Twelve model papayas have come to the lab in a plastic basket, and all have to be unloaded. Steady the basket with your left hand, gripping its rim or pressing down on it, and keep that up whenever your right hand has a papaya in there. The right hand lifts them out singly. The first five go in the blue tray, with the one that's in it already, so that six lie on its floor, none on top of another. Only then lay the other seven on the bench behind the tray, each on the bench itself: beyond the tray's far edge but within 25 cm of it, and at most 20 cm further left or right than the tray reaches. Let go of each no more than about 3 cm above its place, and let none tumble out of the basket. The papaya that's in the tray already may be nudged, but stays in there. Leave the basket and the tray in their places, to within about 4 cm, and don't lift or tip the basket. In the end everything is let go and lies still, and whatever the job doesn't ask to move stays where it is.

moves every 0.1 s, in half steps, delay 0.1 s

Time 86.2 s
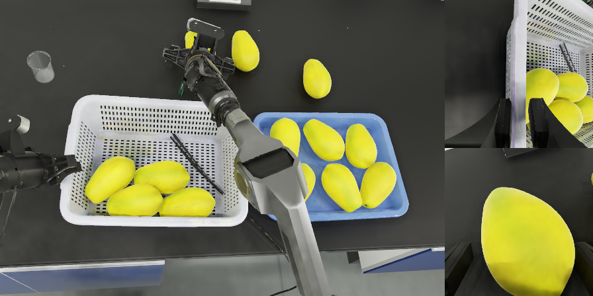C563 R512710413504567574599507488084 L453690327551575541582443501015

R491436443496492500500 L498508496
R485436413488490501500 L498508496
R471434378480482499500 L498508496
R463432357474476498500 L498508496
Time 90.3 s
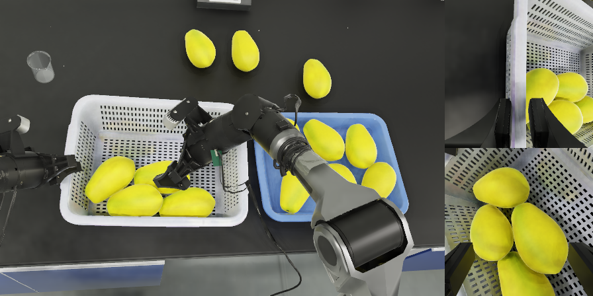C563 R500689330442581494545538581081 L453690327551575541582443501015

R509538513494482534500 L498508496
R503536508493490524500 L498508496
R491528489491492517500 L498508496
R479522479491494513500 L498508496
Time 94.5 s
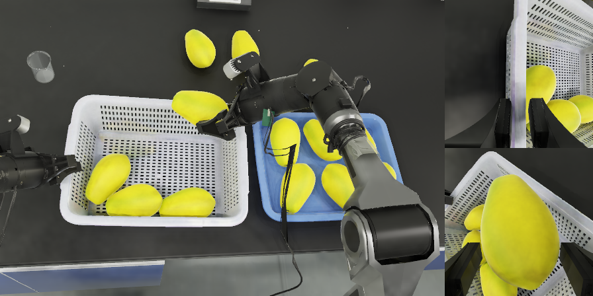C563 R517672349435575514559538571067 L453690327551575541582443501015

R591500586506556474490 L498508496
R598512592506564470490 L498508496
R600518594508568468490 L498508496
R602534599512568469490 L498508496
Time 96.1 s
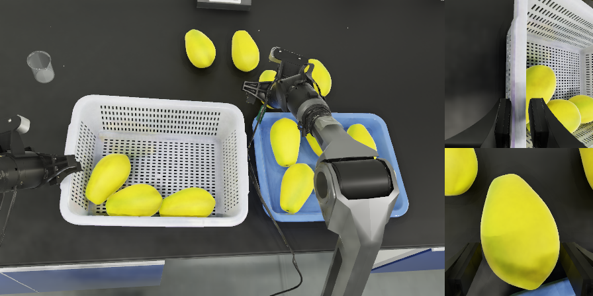C563 R556707386509586549598501481067 L453690327551575541582443501015

R503496520511488489519 L498508496
R505494518511486489513 L498508496
R503484520513488489500 L498508496
R503480520513486489500 L498508496
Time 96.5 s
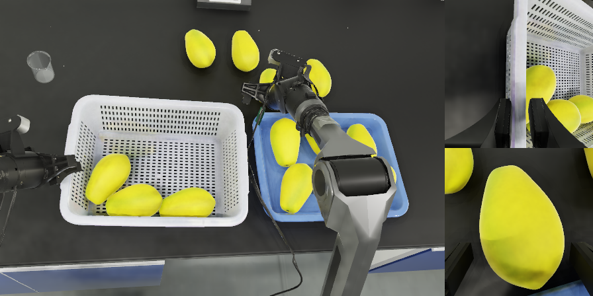C563 R556709386509587549598501481084 L453690327551575541582443501015

R503482520513488491500 L498508496
R503466508509490491500 L498508496
R502450494504492492500 L498508496
R484430475500494500500 L498508496
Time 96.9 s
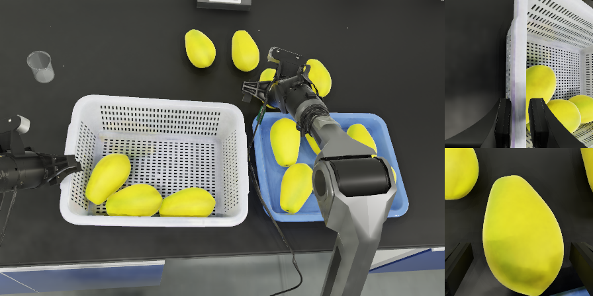C563 R556706388509584553599499485084 L453690327551575541582443501015

R467418458496496506500 L498508496
R432412438491500517500 L498508496
R404412426488502525500 L498508496
R387416419484502529500 L498508496
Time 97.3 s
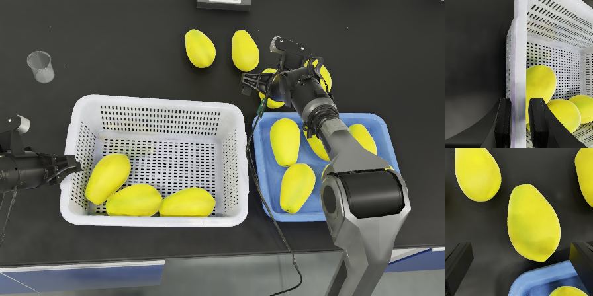C563 R550693382504585552599505484084 L453690327551575541582443501015

R383420417482504531500 L498508496
R381430416480504531500 L498508496
R377432418482504531500 L498508496
R373446418478502529500 L498508496
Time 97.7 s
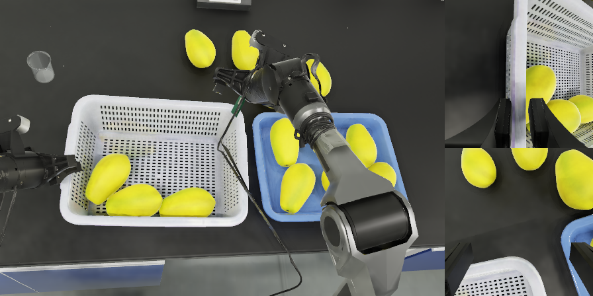C563 R530679369490589544596520481084 L453690327551575541582443501015

R369456416476502527500 L498508496
R367470412474500524500 L498508496
R365478409473500522500 L498508496
R365488409469500520500 L498508496
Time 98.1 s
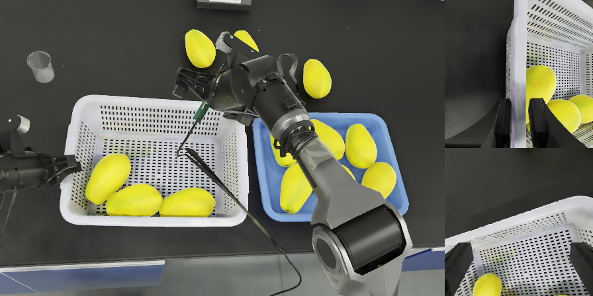C563 R506671354476591533592532478084 L453690327551575541582443501015

R363496407467500518500 L498508496
R369510412469496514500 L498508496
R375520414473492508500 L498508496
R400520430480488503500 L498508496
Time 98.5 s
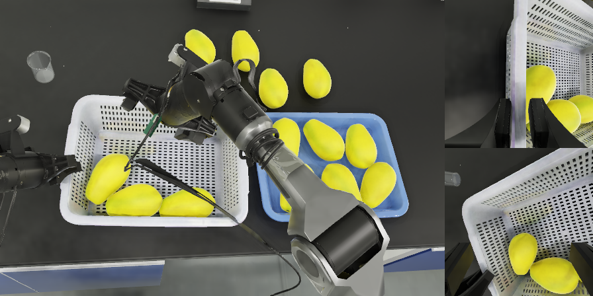C563 R486669342468592522589537474084 L453690327551575541582443501015

R421520443486486501500 L498508496
R458514463490490499500 L498508496
R481510479494496498500 L498508496
R495506488494498498500 L498508496
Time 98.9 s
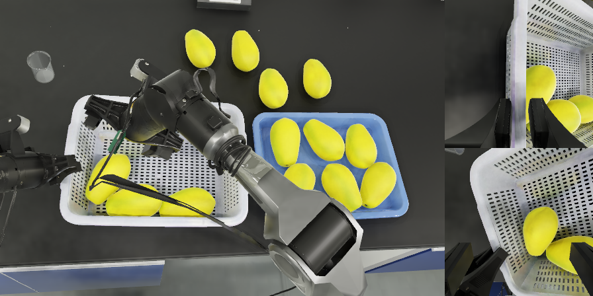C563 R475671335465592516590538478084 L453690327551575541582443501015

R497506492 L498508496
R498506492 L498508496
R498508492 L498508496
R498506492 L498508496
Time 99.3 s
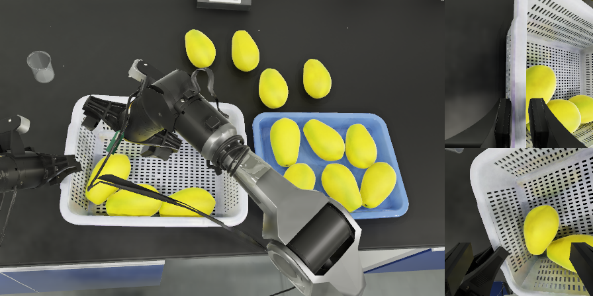C563 R475672334466593515590537478084 L453690327551575541582443501015

R498502494 L498508496
R498500494 L498508496
L498508496
L498508496
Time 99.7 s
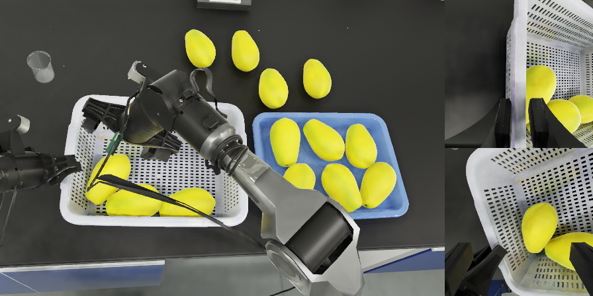C563 R474672334466593513591536477084 L453690327551575541582443501015

L498508496
L498508496
R498526500496500496500 L498508496
R498552500493500492500 L498508496
R494592502485500483495 L498508496
R492622502479500479495 L498508496
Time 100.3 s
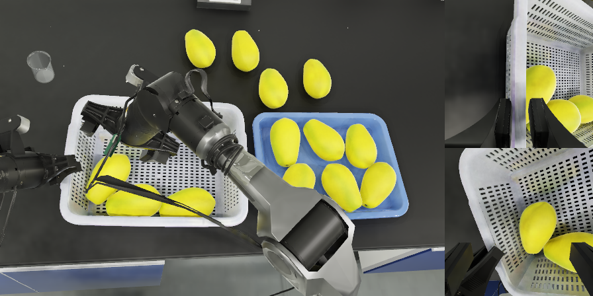C563 R474677333469594511591533477083 L453690327551575541582443501015

R488624505483500481500 L498508496
R488610507489500487500 L498508496
R486582507494500494500 L498508496
R486560507 L498508496
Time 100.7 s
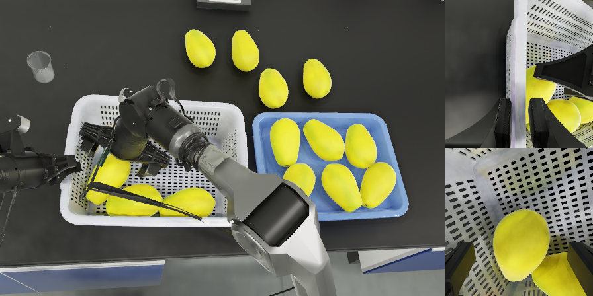C563 R472697333479598500594521475080 L453690327551575541582443501015

R488542503 L498508496
R492532500 L498508496
R498520498500498500469 L498508496
R500514498500498498469 L498508496
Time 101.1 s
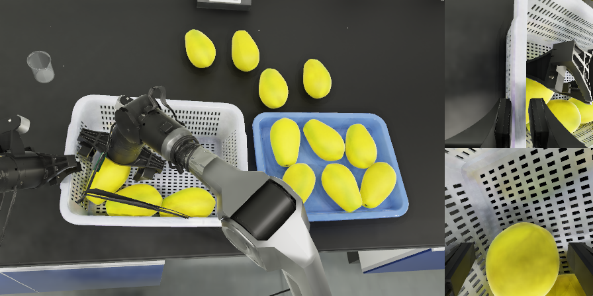C563 R470705334479598501594521475065 L453690327551575541582443501015

R502508496500498498483 L498508496
R502506496500498498484 L498508496
R502506496500498498485 L498508496
R502506496500498498485 L498508496
R508486495498500498490 L498508496
R513468491496500496490 L498508496
R514442493500496498490 L498508496
R514416495504494500490 L498508496
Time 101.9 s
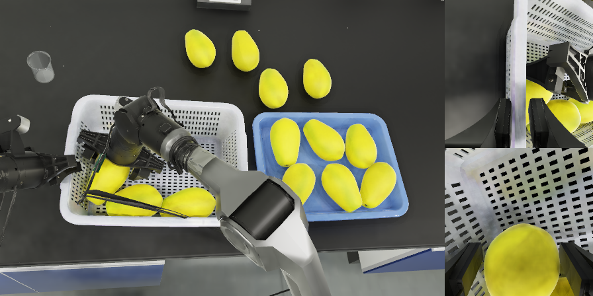C563 R470704334479598500595520475065 L453690327551575541582443501015

R525384510516488507490 L498508496
R539366522525482512490 L498508496
R565368544531482512490 L498508496
R588382560533486510490 L498508496
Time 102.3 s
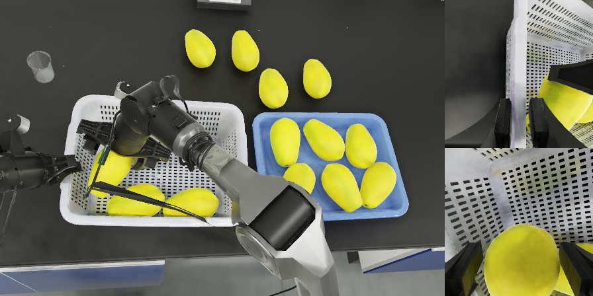C563 R474685335473596507595528487065 L453690327551575541582443501015

R587418557526496506490 L498508496
R571442550518504503490 L498508496
R542466533510506503490 L498508496
R521480519506504502490 L498508496
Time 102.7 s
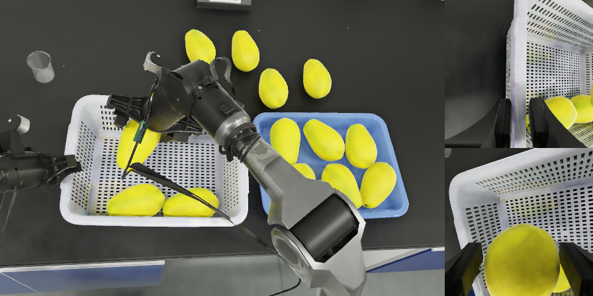C563 R485675343471594517595531491065 L453690327551575541582443501015

R511488511 L498508496
R508490506 L498508496
R508490506 L498508496
R507488508 L498508496
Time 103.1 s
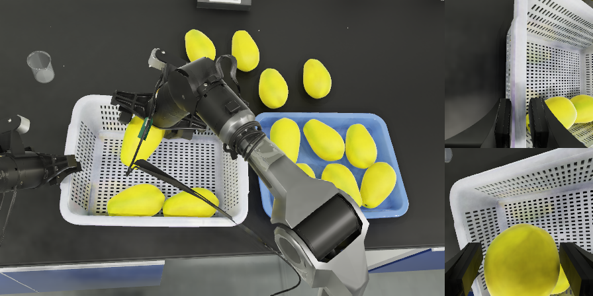C563 R486675343471594517595531491065 L453690327551575541582443501015

R507490508 L498508496
R504492506 L498508496
R502496504 L498508496
L498508496
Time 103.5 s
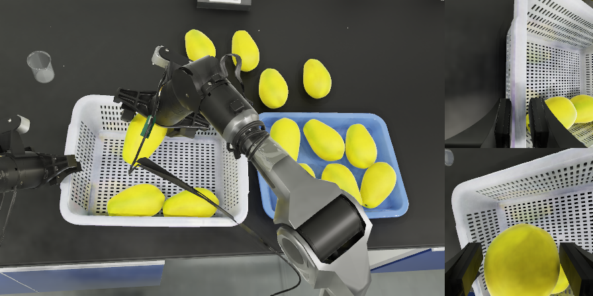C563 R487673344471594518594531491065 L453690327551575541582443501015

L498508496
L498508496
R512492525504502500490 L498508496
R527484546508506500490 L498508496
R557474584522500499490 L498508496
R582470607532494496490 L498508496
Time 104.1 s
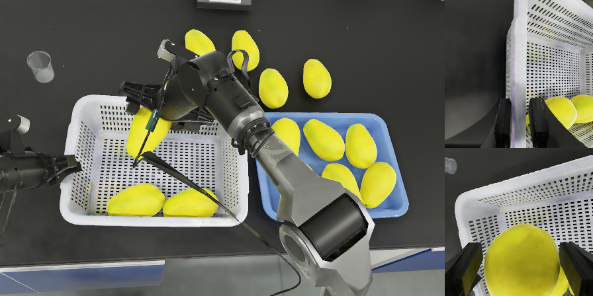C563 R490671348470593521594532490065 L453690327551575541582443501015

R596474626541486489490 L498508496
R600476636543484485490 L498508496
R600488636539480478490 L498508496
R602496637536480474490 L498508496
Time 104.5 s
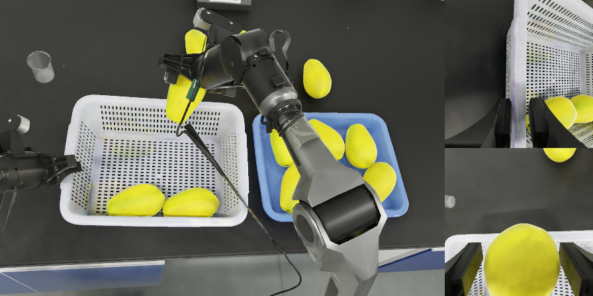C563 R508668371474588539596526505065 L453690327551575541582443501015

R592522630530478472490 L498508496
R581542623528478470490 L498508496
R556568596522478471490 L498508496
R538580572518476475490 L498508496
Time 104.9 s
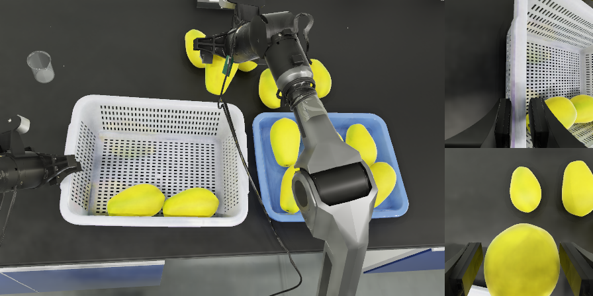C563 R524677390483586547598509519065 L453690327551575541582443501015

R519574543503480480490 L498508496
R511568523489484483490 L498508496
R501556516487490487490 L498508496
R497544516487496491490 L498508496
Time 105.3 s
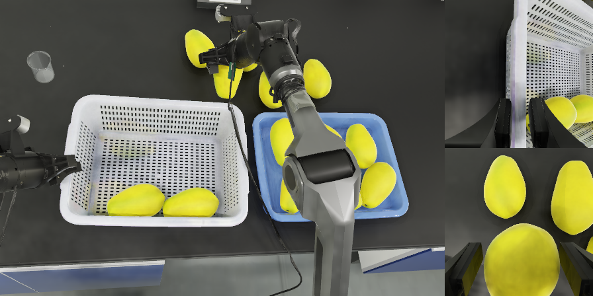C563 R526692395486590542596501529065 L453690327551575541582443501015

R497532514492498496490 L498508496
R495524510 L498508496
R496514506498500498490 L498508496
R496506504 L498508496
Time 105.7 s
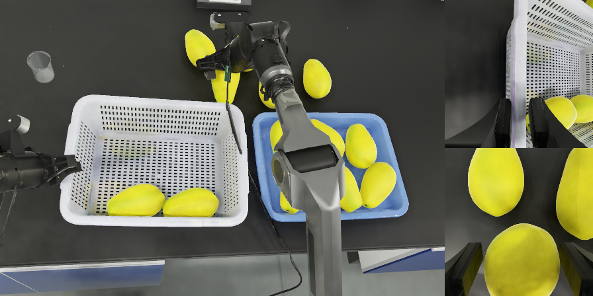C563 R526700396488592537596500530065 L453690327551575541582443501015

R496494502502500500521 L498508496
R496488502502500500521 L498508496
R496486502502500500513 L498508496
R496486502 L498508496
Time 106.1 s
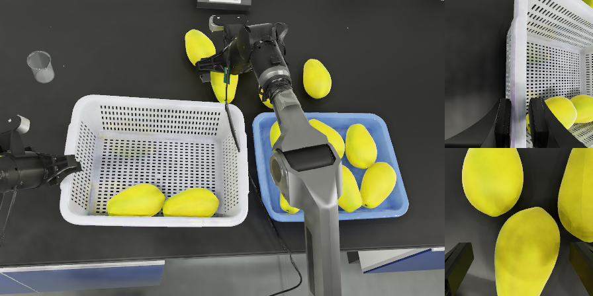C563 R526701397488592536596500530084 L453690327551575541582443501015

R496484500 L498508496
R496484500 L498508496
R499466490 L498508496
R501450482498500500500 L498508496
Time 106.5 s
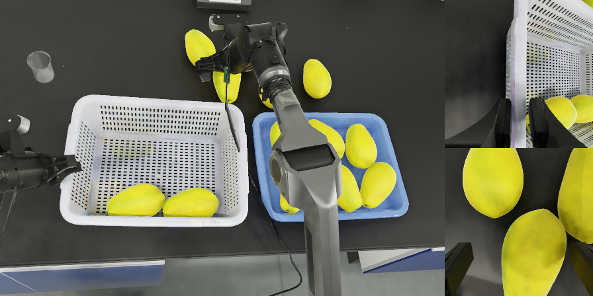C563 R526701397488592537596500530084 L453690327551575541582443501015

R487430459498496508500 L498508496
R470420438497490518500 L498508496
R452412405494482530500 L498508496
R437410382492476538500 L498508496
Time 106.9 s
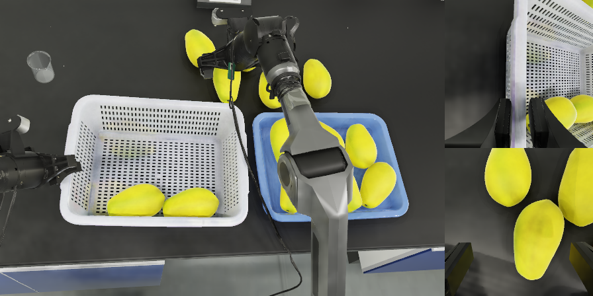C563 R524688388481592534594507533084 L453690327551575541582443501015

R430422369489470543500 L498508496
R424434363489468545500 L498508496
R423462357487464545500 L498508496
R419482353483464545500 L498508496
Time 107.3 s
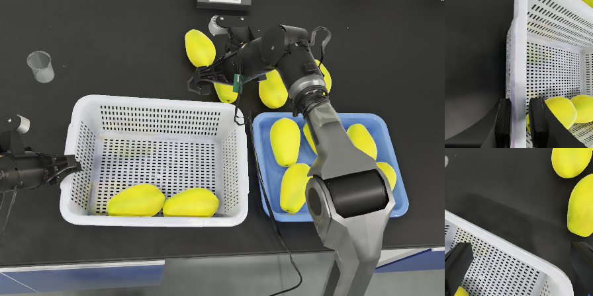C563 R514674365456587524583529548084 L453690327551575541582443501015

R417504349479460545500 L498508496
R415518346475458545500 L498508496
R419532353475458541500 L498508496
R425540359476458535500 L498508496
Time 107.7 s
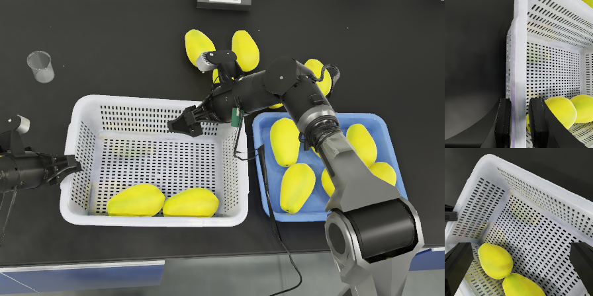C563 R505673344438578508565546560084 L453690327551575541582443501015

R437538384478464525500 L498508496
R448532407481472517500 L498508496
R464520440483484511500 L498508496
R476514462483492509500 L498508496
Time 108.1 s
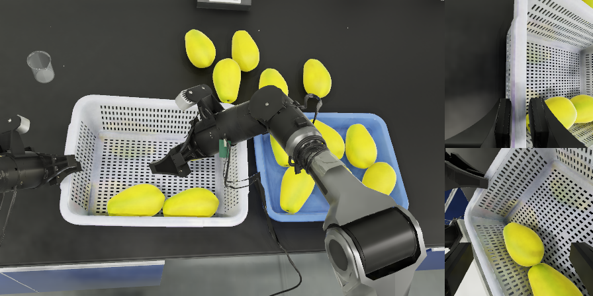C563 R497678328431572492548553570084 L453690327551575541582443501015

R483510477483498509500 L498508496
R485510479481500509500 L498508496
R487510479481500509500 L498508496
R487510479481498509500 L498508496
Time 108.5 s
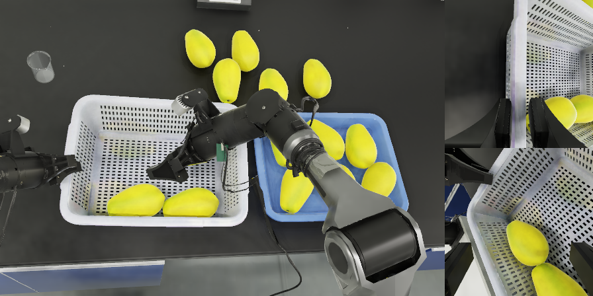C563 R496678327431572492548554569084 L453690327551575541582443501015

R489510483484498507500 L498508496
R493508486488498503500 L498508496
R497506490492498502500 L498508496
R498502492 L498508496
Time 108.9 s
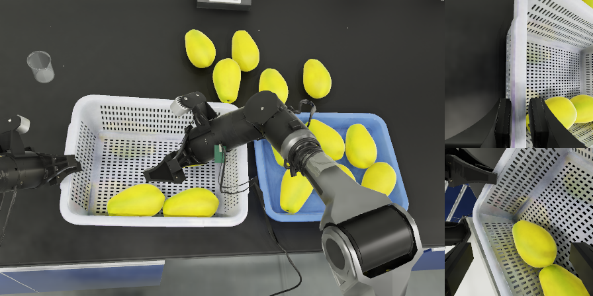C563 R495679325429569488546559566084 L453690327551575541582443501015

R498502494 L498508496
L498508496
L498508496
L498508496
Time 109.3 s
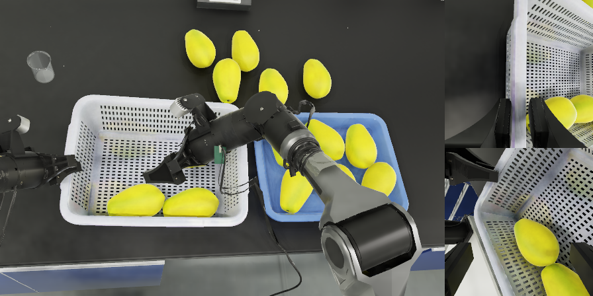C563 R495679325429569487546560566084 L453690327551575541582443501015

L498508496
R496506500508490498500 L498508496
R490514499518482497500 L498508496
R486516497530468498500 L498508496
R484516501540460496500 L498508496
R484516507548454497495 L498508496
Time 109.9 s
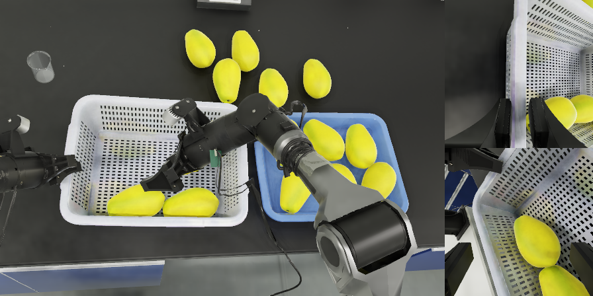C563 R493681323431570484537554575084 L453690327551575541582443501015

R483516509550452497495 L498508496
R483518509550450497500 L498508496
R483518511550448499500 L498508496
R483518511550448499500 L498508496
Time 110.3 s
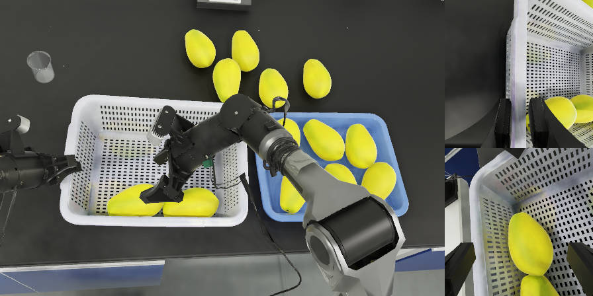C563 R490685321437575480509532594080 L453690327551575541582443501015

R483518511548450499500 L498508496
R479520513542458501500 L498508496
R479524513536466502500 L498508496
R481532515524480501500 L498508496
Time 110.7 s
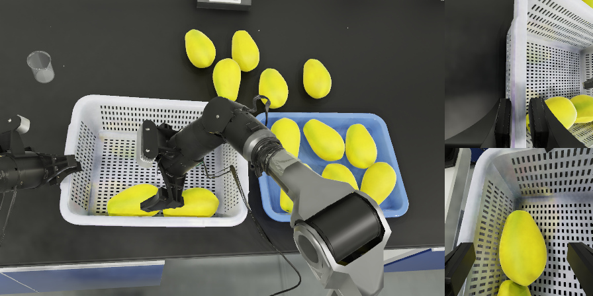C563 R488689320441578479485516598080 L453690327551575541582443501015

R485536513516490501500 L498508496
R489536513512496499500 L498508496
R491532509508500500500 L498508496
R496528508506500500500 L498508496
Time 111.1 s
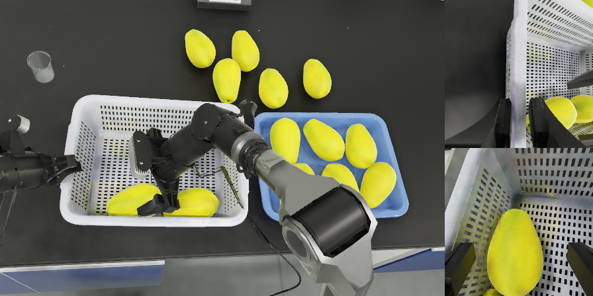C563 R485695320443579478477510597080 L453690327551575541582443501015

R496524508506500500500 L498508496
R495510524506502498500 L498508496
R492496540506506498500 L498508496
R488490557506508498500 L498508496
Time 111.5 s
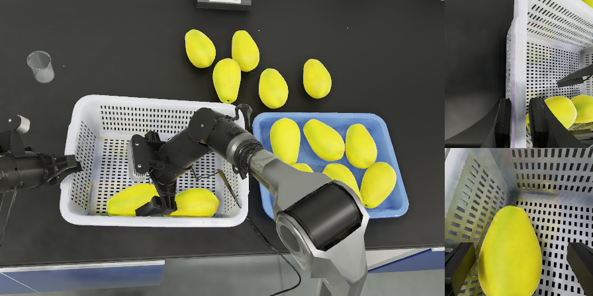C563 R484699322442579479478510597079 L453690327551575541582443501015

R488488567506510498500 L498508496
R494488568504510498500 L498508496
R496486568504508498500 L498508496
R507458557506508496500 L498508496
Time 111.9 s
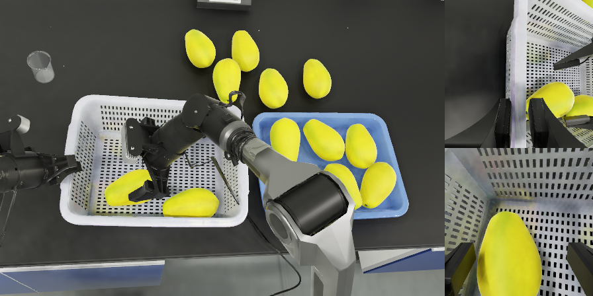C563 R481699330441578480482511598079 L453690327551575541582443501015

R515430545508506495500 L498508496
R531412512519500489500 L498508496
R541402487531496484500 L498508496
R536412468533492486504 L498508496
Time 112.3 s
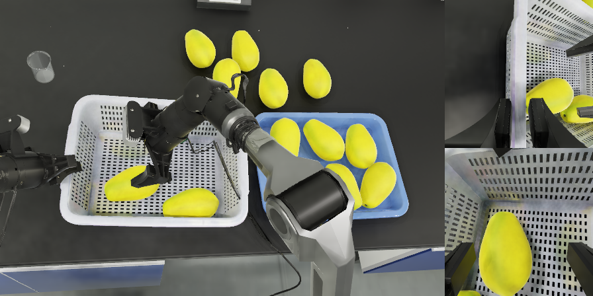C563 R483691333445581483483509598079 L453690327551575541582443501015

R527432458527490490500 L498508496
R516460473516494493500 L498508496
R510478495512498497500 L498508496
R507486510510502499500 L498508496
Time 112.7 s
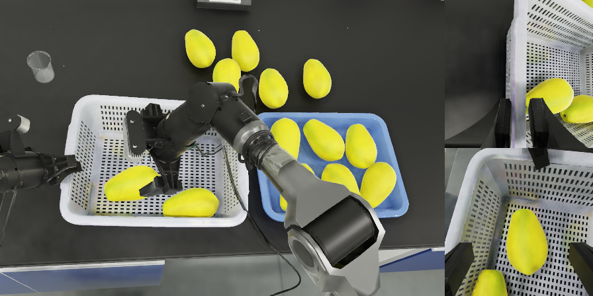C563 R486682326450585487476500597083 L453690327551575541582443501015

R505490512510504499500 L498508496
R505488514510504499500 L498508496
R505488514510504501500 L498508496
R501490514508504500500 L498508496
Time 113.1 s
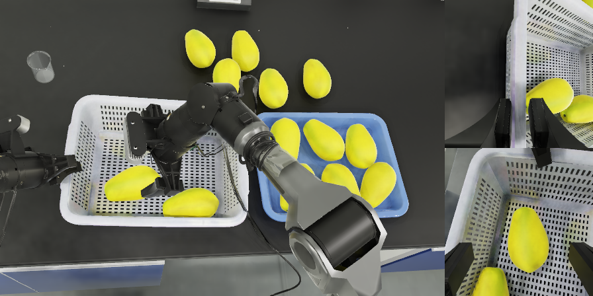C563 R487681326451586488476500597083 L453690327551575541582443501015

R499494512506502500500 L498508496
R499496510 L498508496
R500496508 L498508496
R498496506 L498508496
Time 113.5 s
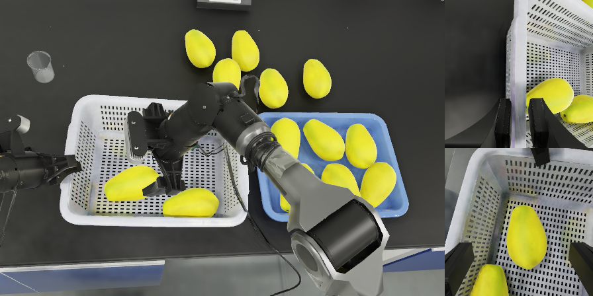C563 R488681326451587490476498597083 L453690327551575541582443501015

R498496506 L498508496
R498496504 L498508496
R498496502 L498508496
L498508496
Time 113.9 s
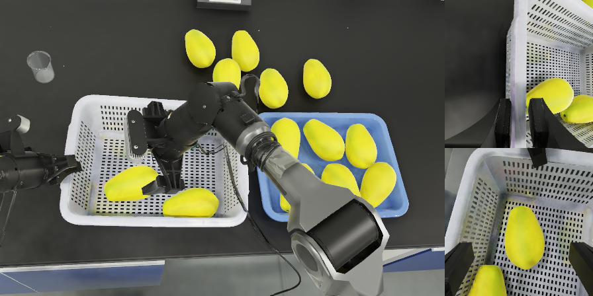C563 R487680327451586490477497597083 L453690327551575541582443501015

L498508496
L498508496
R498524508504502498500 L498508496
R493548516508502495500 L498508496
R489582511507500486500 L498508496
R486610501505498480500 L498508496
